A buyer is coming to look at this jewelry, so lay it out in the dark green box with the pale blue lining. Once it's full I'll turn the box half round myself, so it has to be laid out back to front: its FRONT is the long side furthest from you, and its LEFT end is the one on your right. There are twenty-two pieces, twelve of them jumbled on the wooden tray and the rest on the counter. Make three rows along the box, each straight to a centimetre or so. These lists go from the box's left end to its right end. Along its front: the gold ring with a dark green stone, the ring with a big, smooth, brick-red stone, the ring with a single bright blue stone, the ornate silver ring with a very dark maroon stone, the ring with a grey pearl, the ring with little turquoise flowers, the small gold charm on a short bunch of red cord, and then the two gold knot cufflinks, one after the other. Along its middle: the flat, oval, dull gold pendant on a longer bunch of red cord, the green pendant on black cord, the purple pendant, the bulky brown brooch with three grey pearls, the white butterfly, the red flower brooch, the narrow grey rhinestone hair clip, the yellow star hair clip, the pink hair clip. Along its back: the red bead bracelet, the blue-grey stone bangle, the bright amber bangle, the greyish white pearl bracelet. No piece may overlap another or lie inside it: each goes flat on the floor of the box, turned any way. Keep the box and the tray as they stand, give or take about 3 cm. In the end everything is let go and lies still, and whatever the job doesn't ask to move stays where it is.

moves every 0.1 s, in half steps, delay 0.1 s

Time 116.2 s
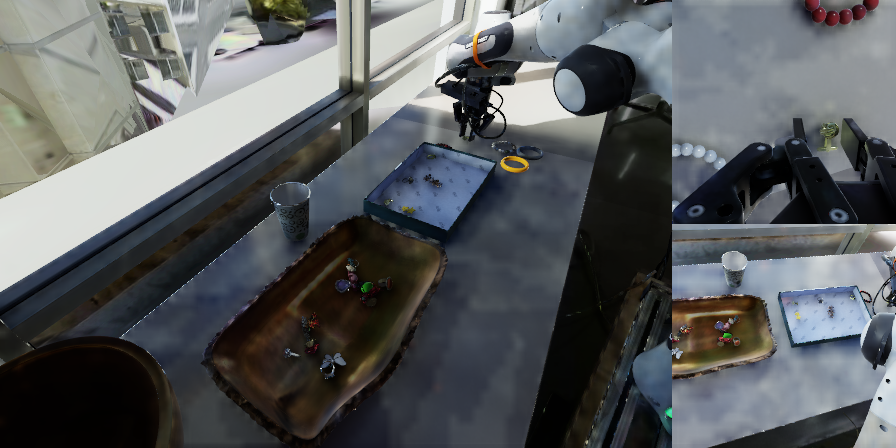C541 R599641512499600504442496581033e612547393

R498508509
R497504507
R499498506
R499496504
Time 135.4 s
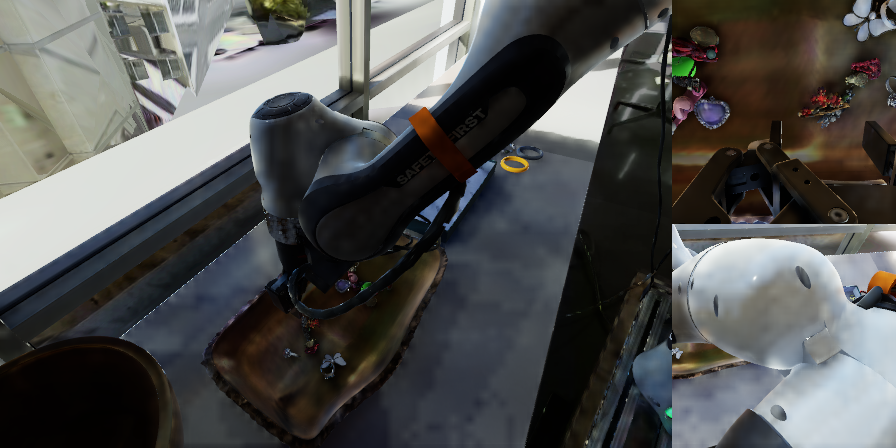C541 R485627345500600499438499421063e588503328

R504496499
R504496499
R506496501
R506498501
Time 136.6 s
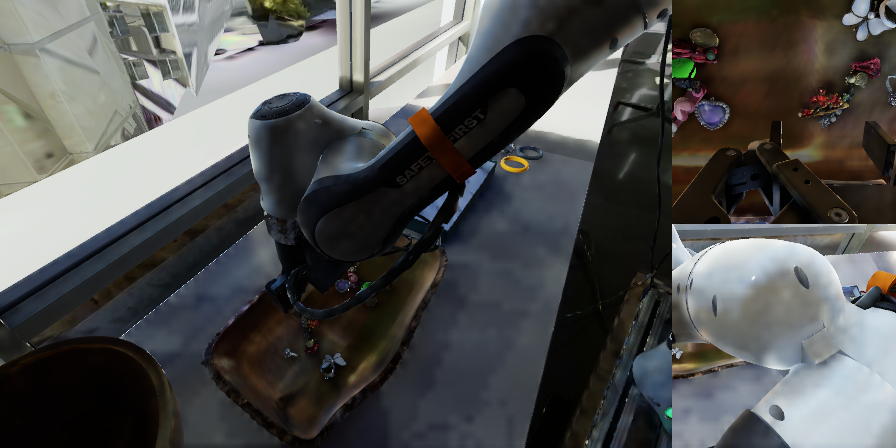C541 R485627345500600500437500422061e588503327

R508496447500492500482
R510498444500492500493
R513500450500494500500
R515502468
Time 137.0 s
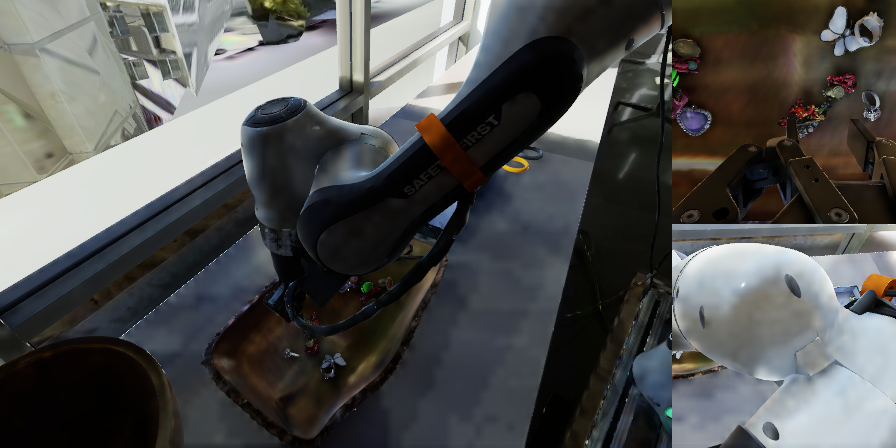C541 R485626337500600500441500420042e589503325

R515502474
R513502478498498500500
R513502476
R513502475498496500500
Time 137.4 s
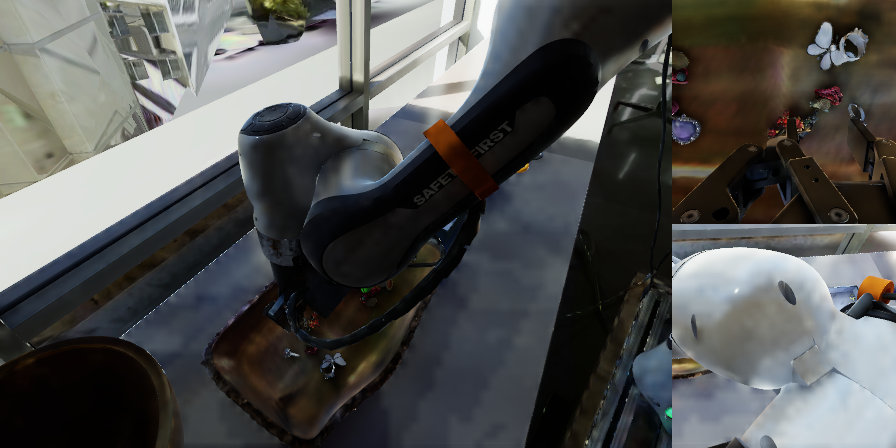C541 R485626334501600500442500419042e589502324

R512502473
R512502473
R512502479
R511502485
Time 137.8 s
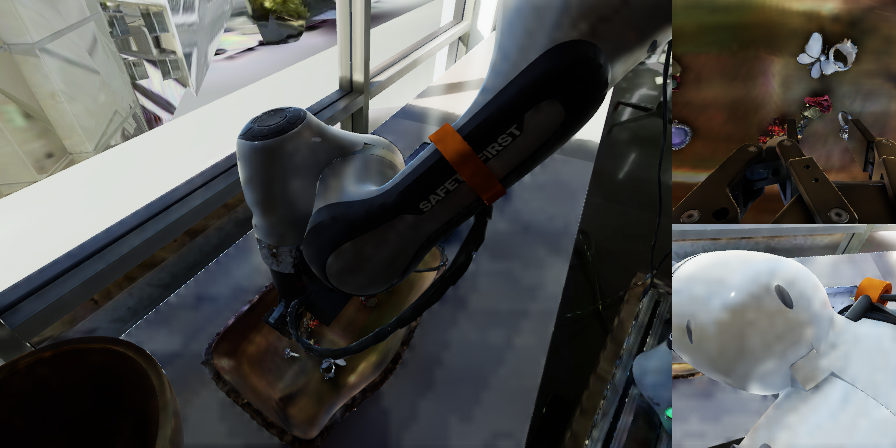C541 R486626332501600500443500418042e589502324

R510502491
R511502493
R509502494
R503502497
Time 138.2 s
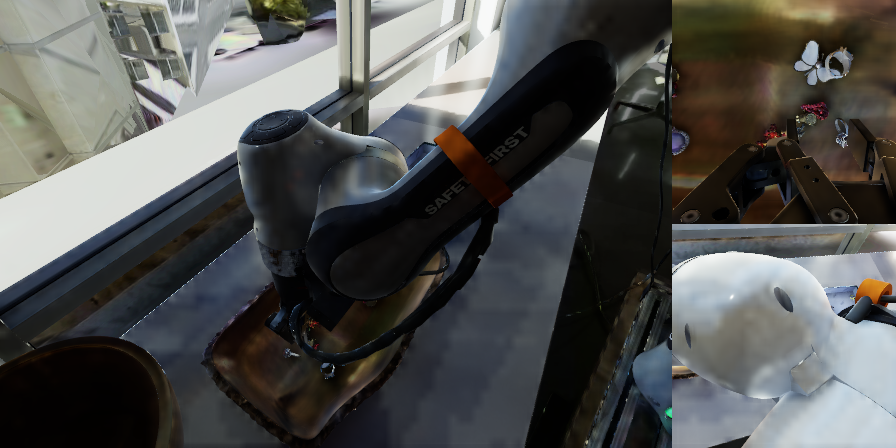C541 R487626330501600500443500418042e590502323

hold
R497502503
R495502505
R495502503
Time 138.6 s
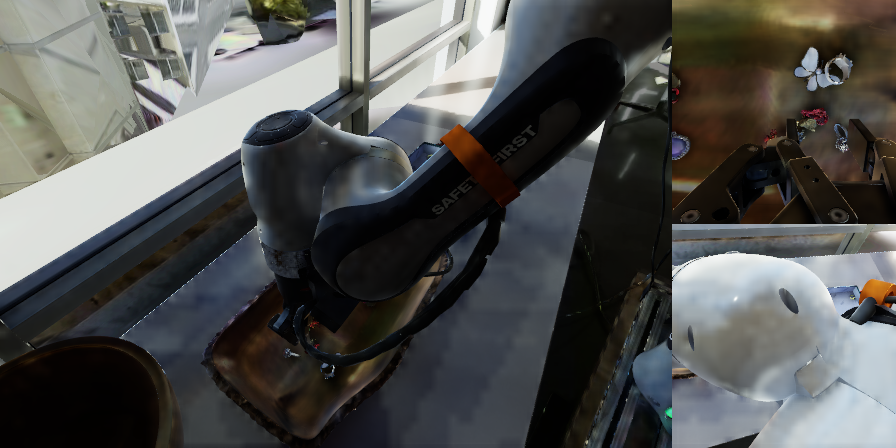C541 R488626330501600499443500418042e591501324

R496502501
hold
hold
hold
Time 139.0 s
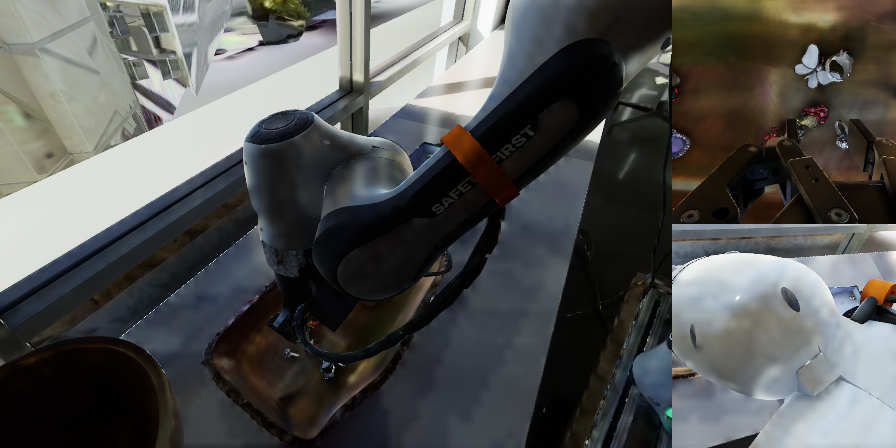C541 R487626330500600499443500418042e590501324

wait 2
R500526498
R500544498
R500548498502502500500
R497554497
R495550497
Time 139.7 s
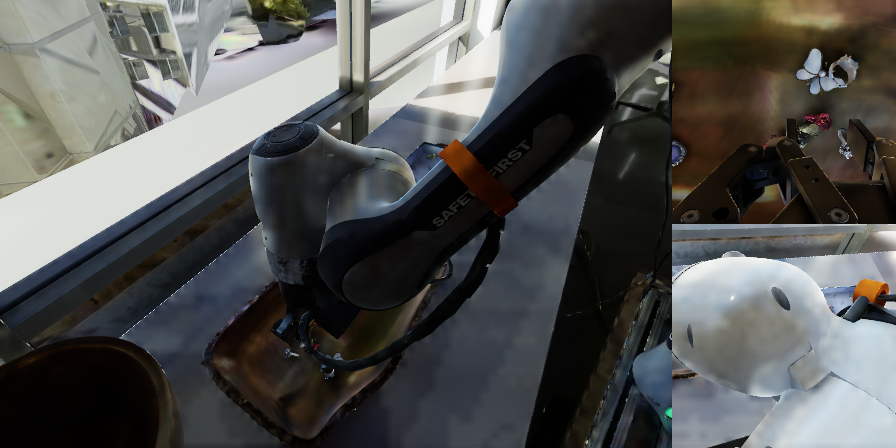C541 R488631330500600500443500418042e589503324

R495546495
R495540495500504500500
R495532495
R493528496
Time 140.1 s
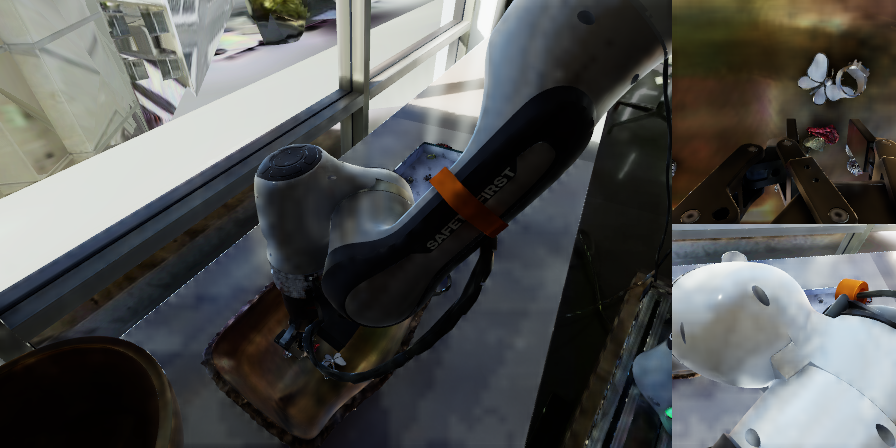C541 R488636330500600500442500419042e587504324

R493524497
R493522497
R493522497
R493520497
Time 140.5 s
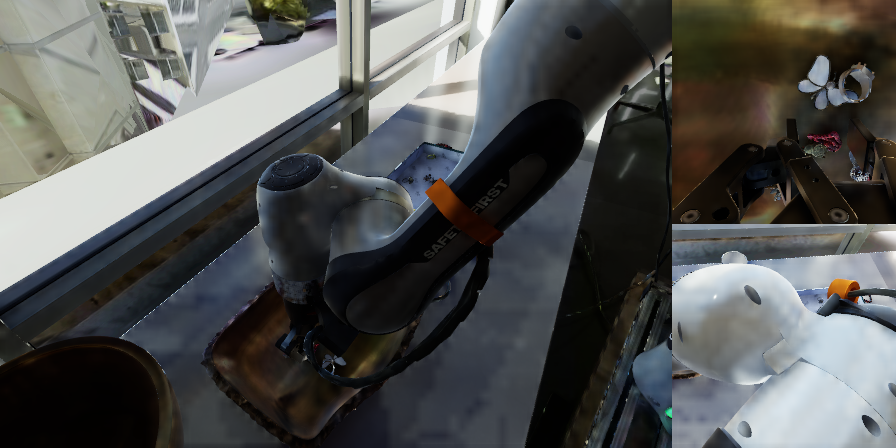C541 R488639330500600500442500419042e585505324

R495518497
R497516497
R498514499
R498512499
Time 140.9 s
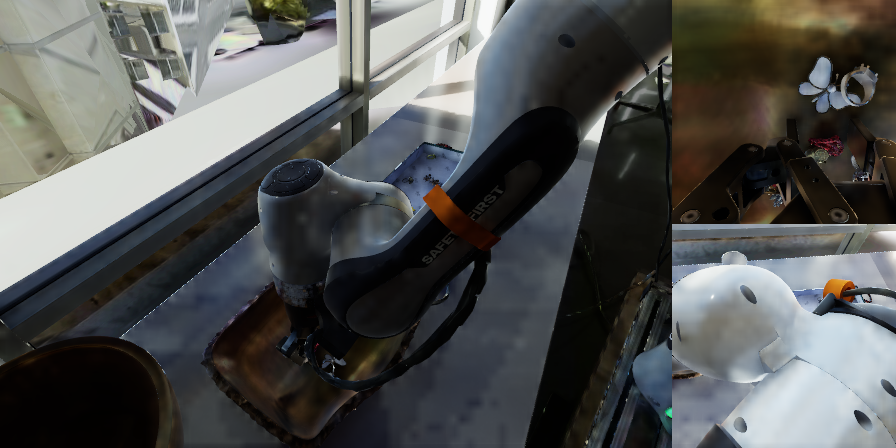C541 R488640329500600500442500419042e585506324

R498510499
R498512499
R498512499
R498510499
R498510499
R498510499
R498510499
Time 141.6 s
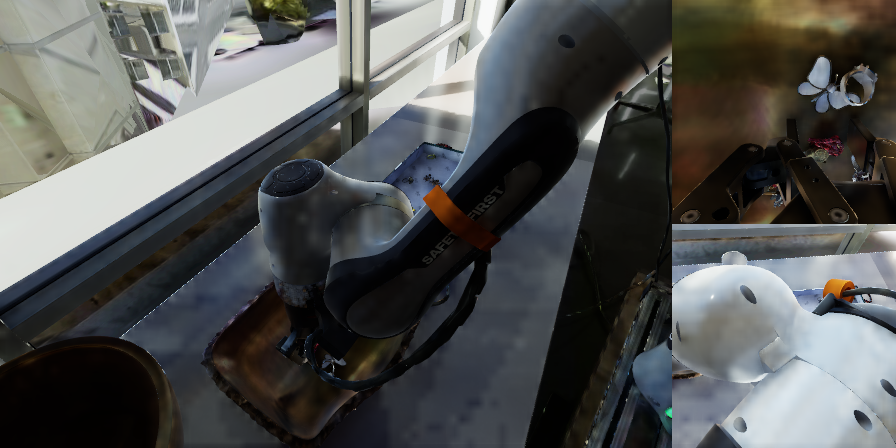C541 R488640329500600500441499419042e585506324

R498510499
R498510499
R498510499
R498510499
R500500498
R502490500
R502490500
R502490500
R502490500
R502490500
R502490500500500500460
R502490500500500500460
R502490500500500500461
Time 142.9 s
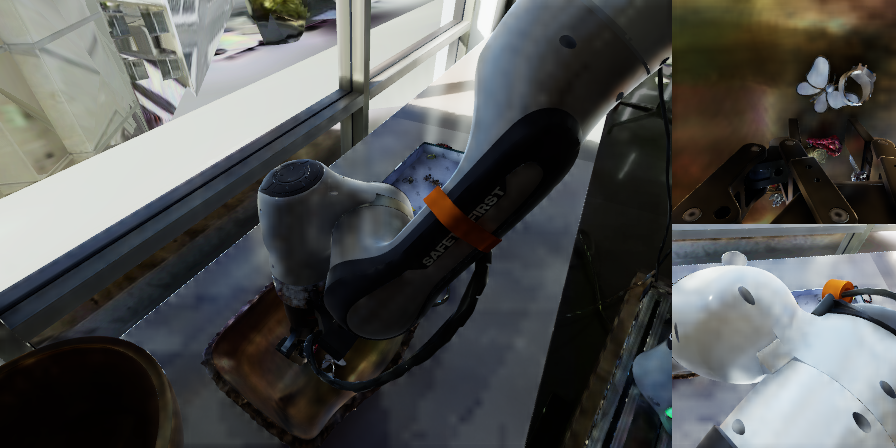C541 R488640329499600500441500419034e585506324

R503492503500500498472
R505494505500500498482
R505494503500500498483
R504494501500500498483
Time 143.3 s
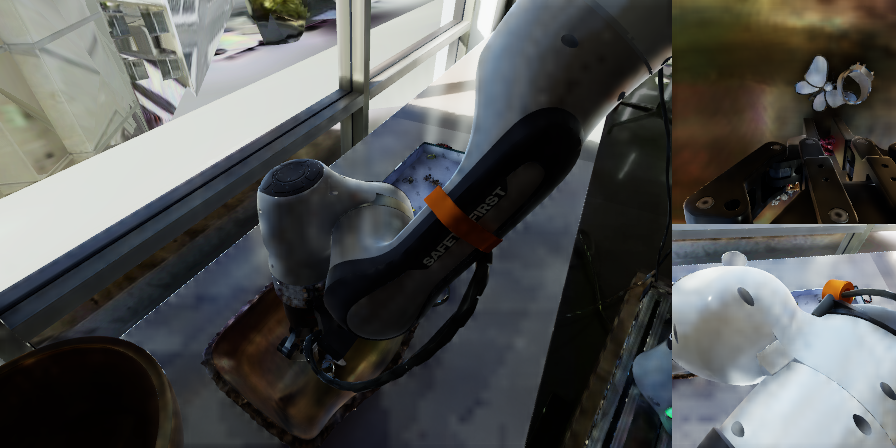C541 R488640329499600500441500419017e585506324

R504494499500500498483
R502494500
R500494500
R500496498
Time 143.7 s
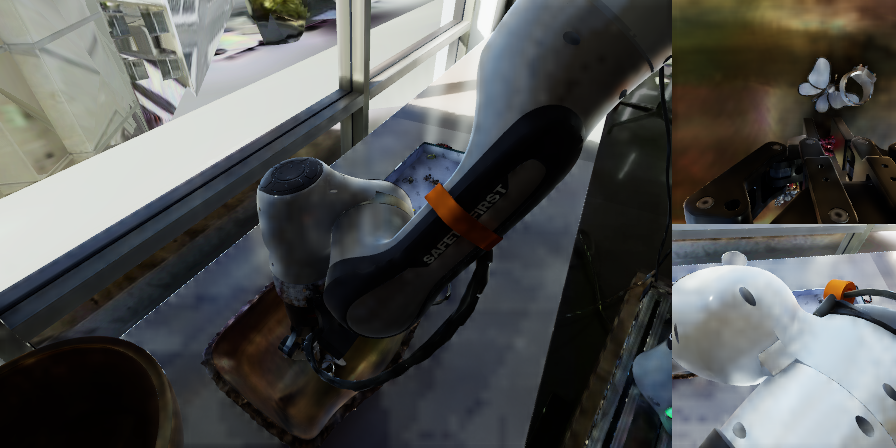C541 R488639329500600500441500419017e585505324

hold
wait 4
R500478498
R500454498
R505438511
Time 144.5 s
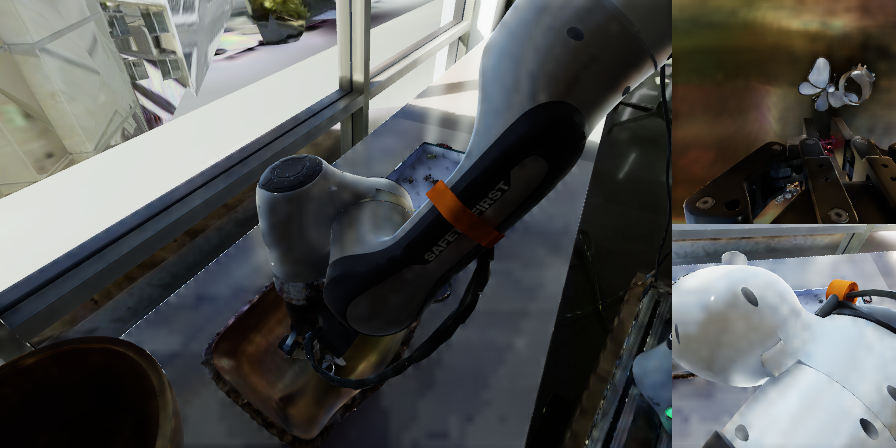C541 R489638330501600500441500419017e586505324

R509430522
R520442543499496502490
R528460559498492500490
R537476571498488500490
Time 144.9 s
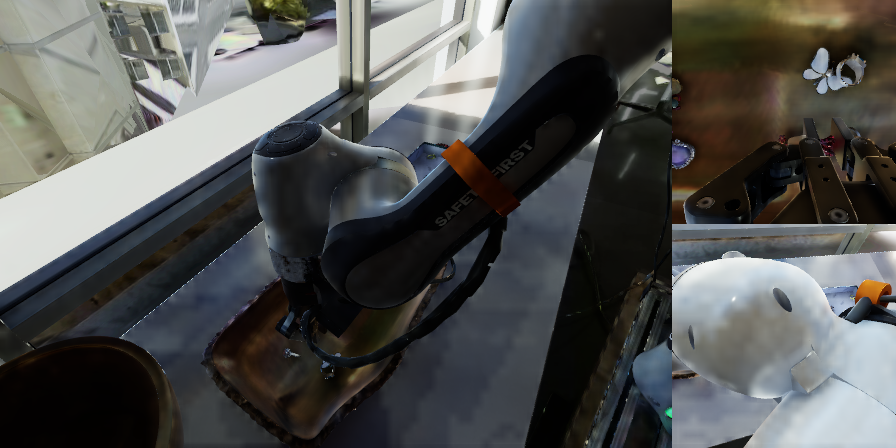C541 R489629332500600501441501419017e591501324

R542488574498488500490
R541492573498486500490
R540492569498486500490
R540492567498486500490
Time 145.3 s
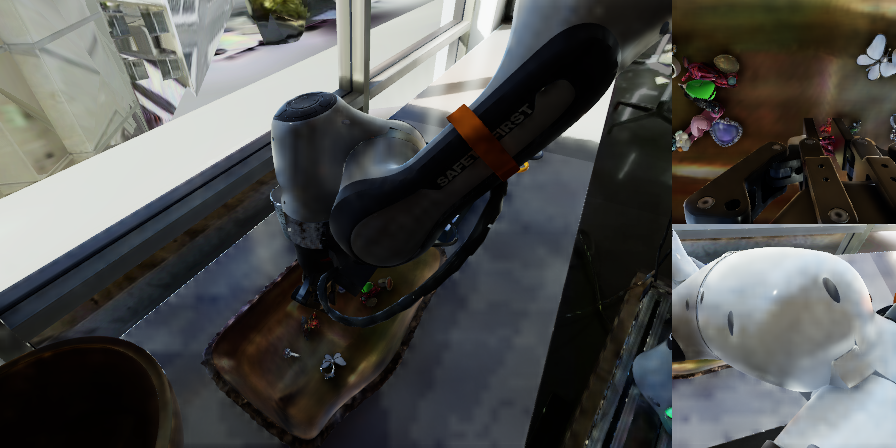C541 R493626344501600501446501416017e594499327

R540492567497486503490
R544492574497486503490
R545492580497486503490
R546492586499484502490
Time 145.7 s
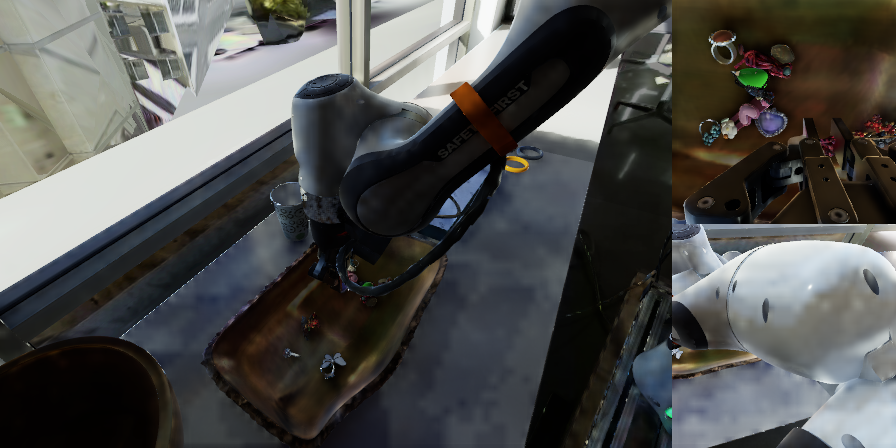C541 R499625357501600501452501412017e597498330

R535494564499488502490
R535496564499486502490
R536498566499486502490
R540498577497484503490
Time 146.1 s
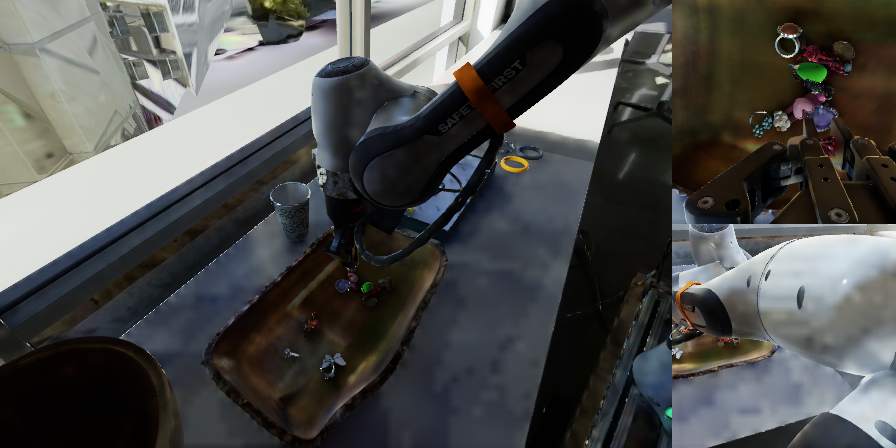C541 R504624366501600501457501410017e600497332

R535498564497488503490
R536498568497488503490
R536498568499486502490
R540498577499484502490
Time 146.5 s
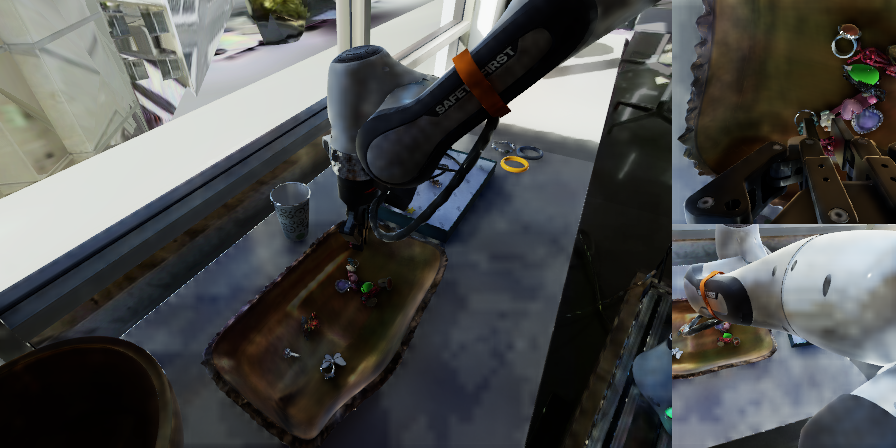C541 R509624379501600500463501407017e601497335

R532500560499488502490
R534500566499488502490
R532500569499486502490
R535500580499484502490
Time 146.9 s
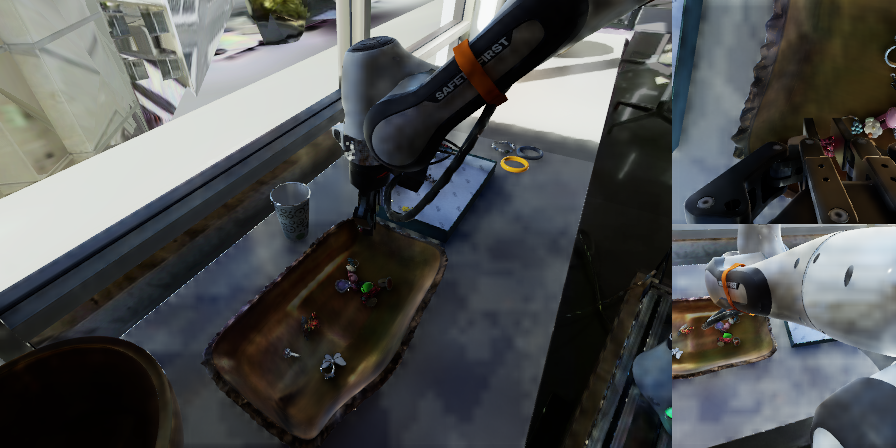C541 R514624388501600501468501405016e602497337

R525500566499488502490
R525500572499488502490
R524502577499486502490
R526504586499484502490
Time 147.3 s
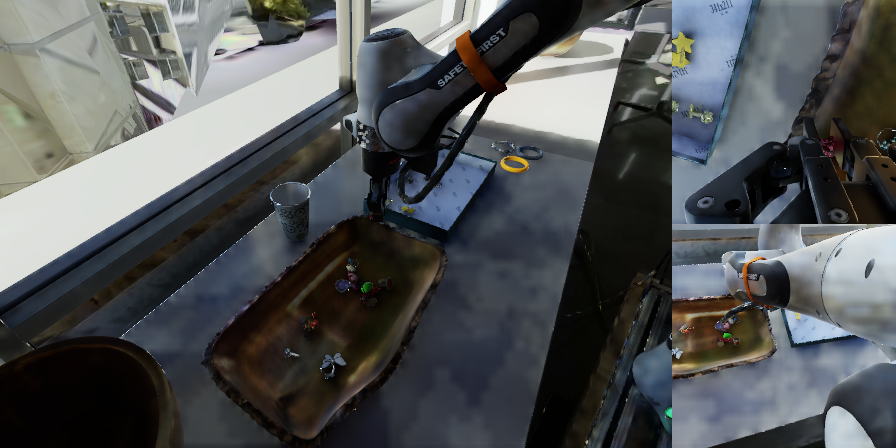C541 R521623399501600501474501403016e604497340

R519506574499488502490
R518510578499486502490
R518514580498486500490
R521516592498484500490
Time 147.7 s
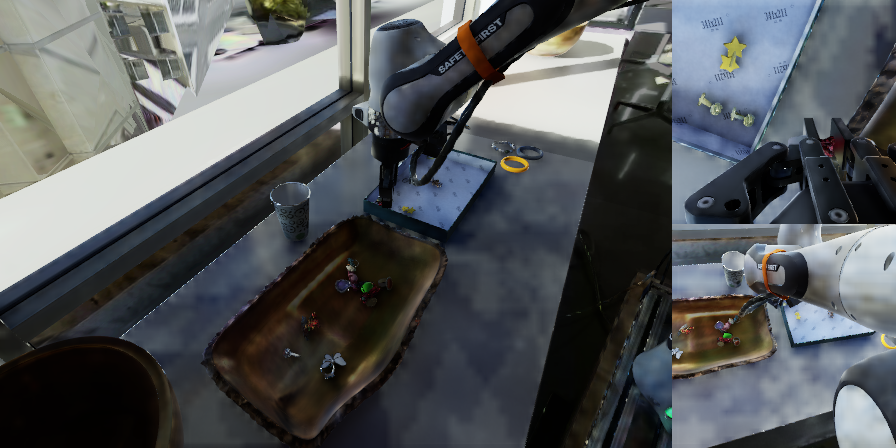C541 R525623408501600501480501402016e604497342

R516516576498488500490
R517518582499488502490
R517520584499486502490
R521520590499484502490
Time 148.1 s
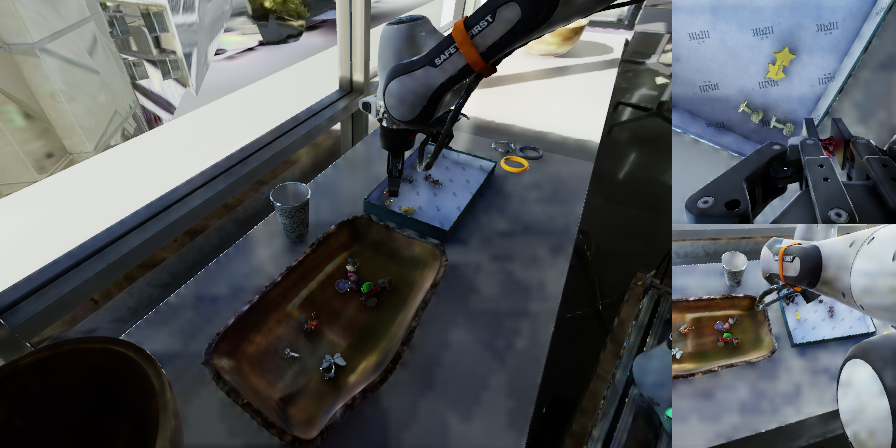C541 R530624420500600500486500401016e604499346

R517518580498488500490
R513520573498488500490
R507520566498490500490
R503520559499490502490
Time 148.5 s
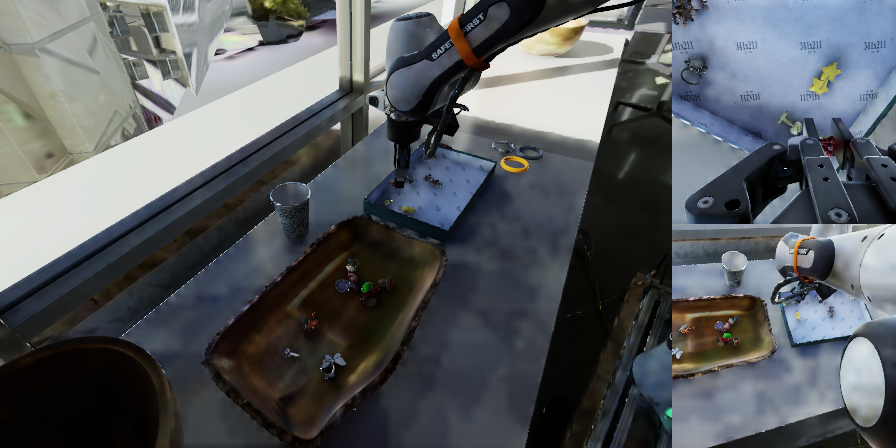C541 R534625429501600500491500400016e603501350

R500518545500492502490
R499518541500494502490
R500518537
R500516537500494502490
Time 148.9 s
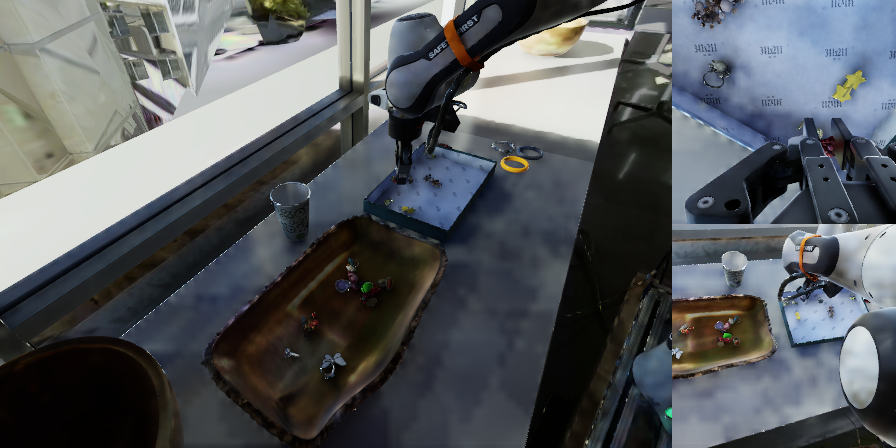C541 R536626433501600500494500400016e602503353

R500518537
R500518537
R500518535499496502490
R500518535
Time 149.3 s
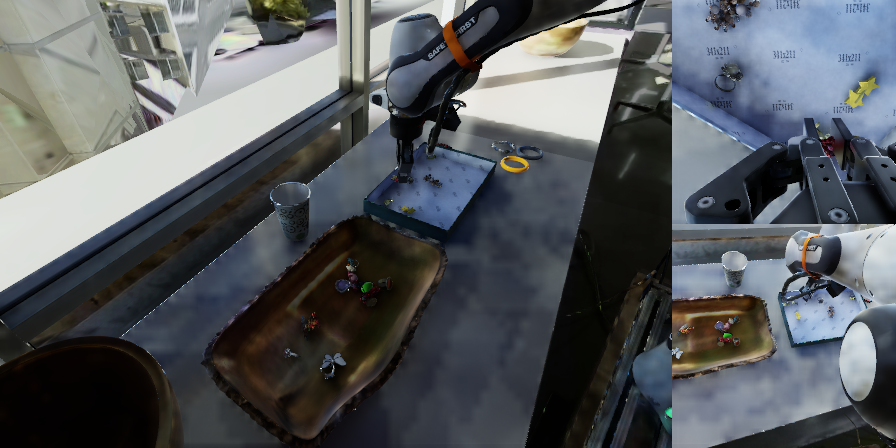C541 R537627436501600500496500400016e602504354

R497516530
R496514526
R494512520
R494512518
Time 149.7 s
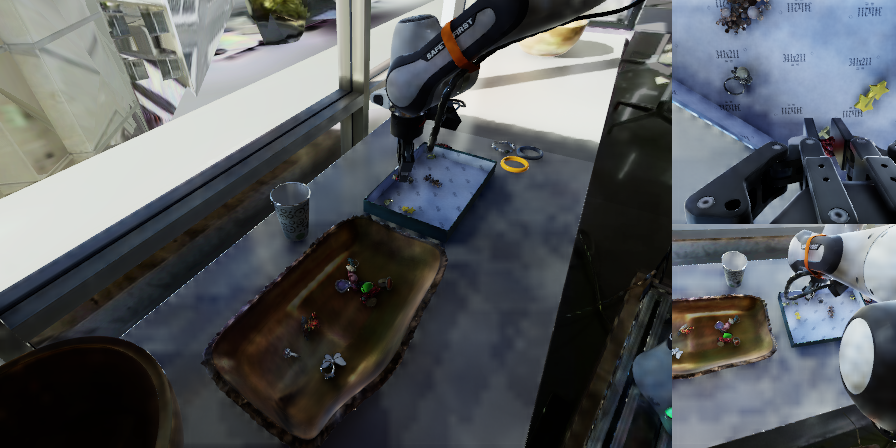C541 R538628438501600500497500400016e601505355

R493510516
R493510516
R495510513
R496508511
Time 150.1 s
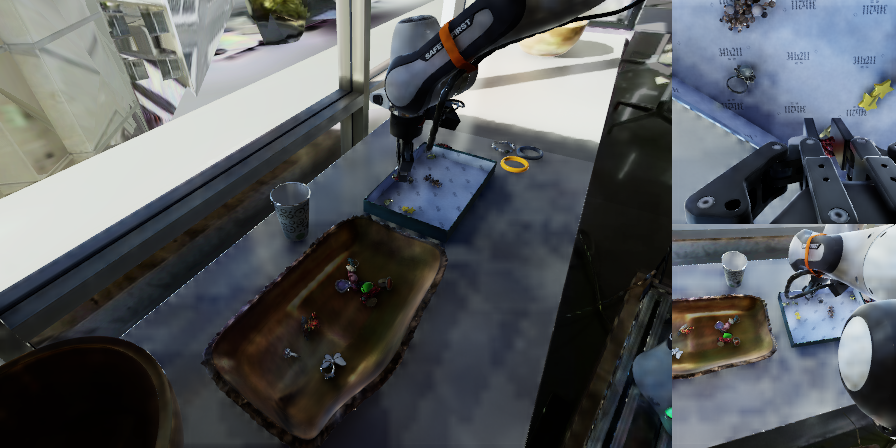C541 R537628439500600500497500400016e601506356

R497504505
R496502501
R498498499
R497498497
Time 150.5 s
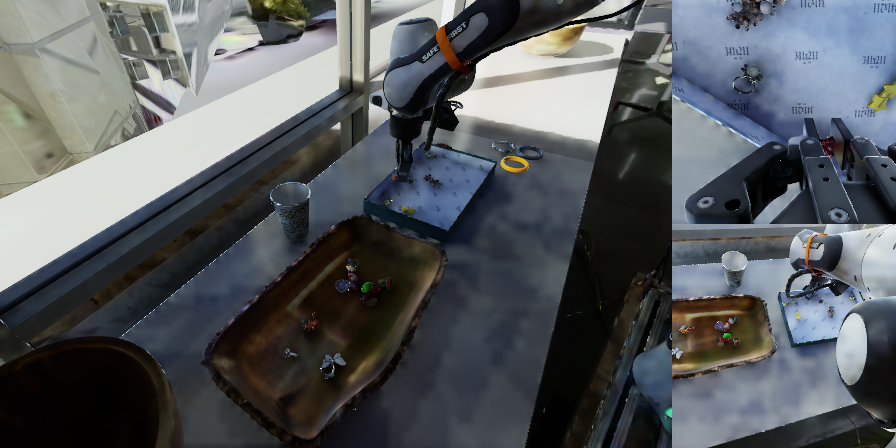C541 R537629441500600499498499400016e600507357

R499498496
R499498496
hold
hold
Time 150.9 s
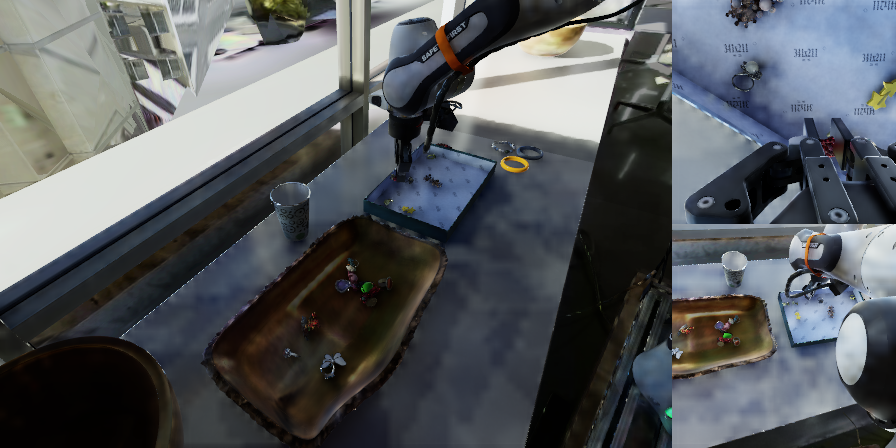C541 R537629441500600499498499400016e600507357

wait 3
R500516500
R500532500
R500534500
R499542502
R496544507
R494542510
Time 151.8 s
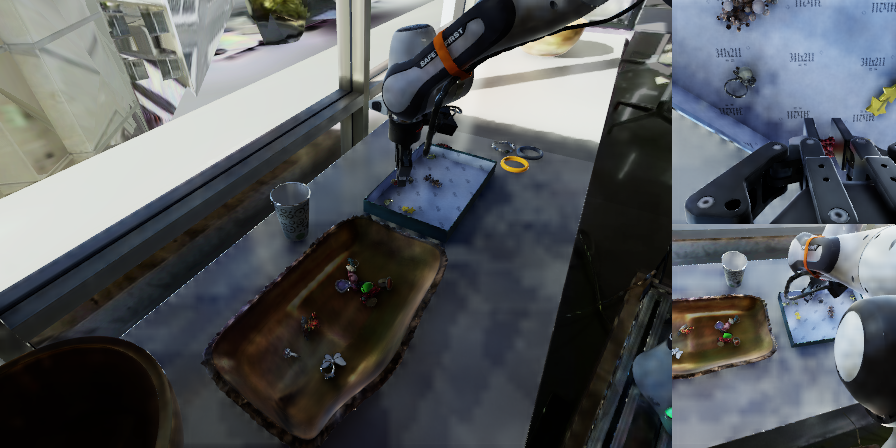C541 R537633440501600498497498400016e599508358

R493538512
R493534512
R493530512505498503490
R493526512505498503490
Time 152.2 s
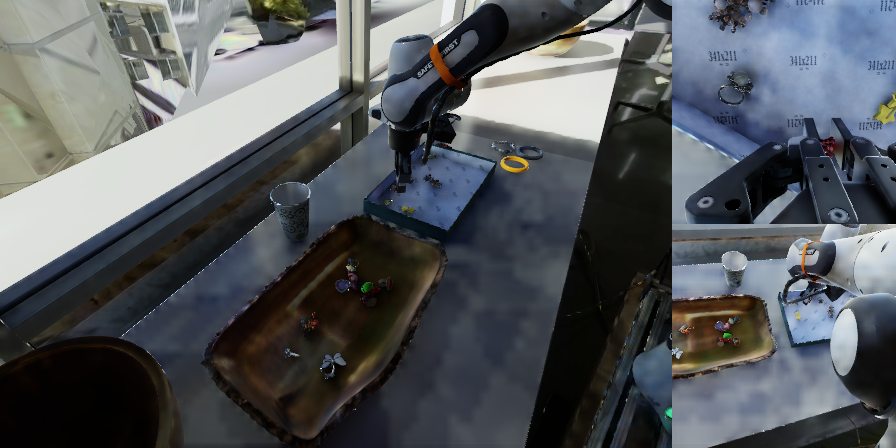C541 R537637439501600498497498400016e598510359

R492524510
R492522510
R494520510
R496518507
